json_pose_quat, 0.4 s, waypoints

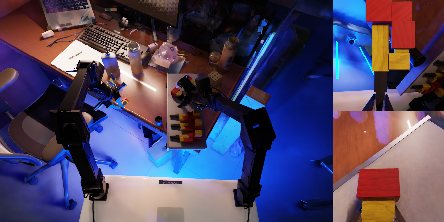R 465 -32 61, 50 60 -63, 77 -64 1, 28. L 335 235 134, -7 -50 -86, 52 -76 40, 8. Camera -137 27 897, 52 1 -86, 4 -100 1
{"right": {"position": [0.465, -0.032, 0.061], "rotation": [0.180, -0.816, -0.384, -0.392], "gripper": 0.028}, "left": {"position": [0.335, 0.235, 0.134], "rotation": [0.240, 0.932, 0.251, -0.102], "gripper": 0.008}}

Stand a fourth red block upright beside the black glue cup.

{"right": {"position": [0.455, -0.011, 0.089], "rotation": [0.077, -0.717, -0.590, -0.364], "gripper": 0.016}, "left": {"gripper": 0.000}}
